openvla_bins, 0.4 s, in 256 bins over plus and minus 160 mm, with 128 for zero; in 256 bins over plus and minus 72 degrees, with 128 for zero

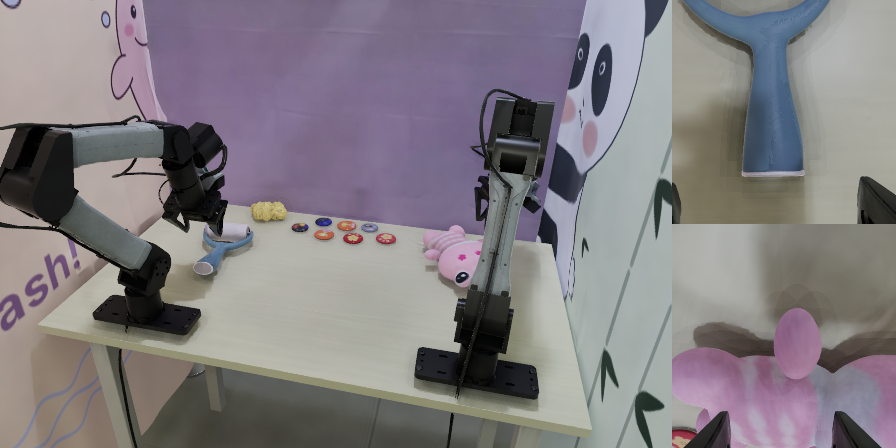R 342 -7 1200, -24 81 53, 20 57 -79, 43. L -286 9 1124, 6 67 74, 97 12 -19, 73. Camera 666, 1 -88 -48

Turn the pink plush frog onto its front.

129 147 135 128 128 128 110 127 154 140 128 128 128 186
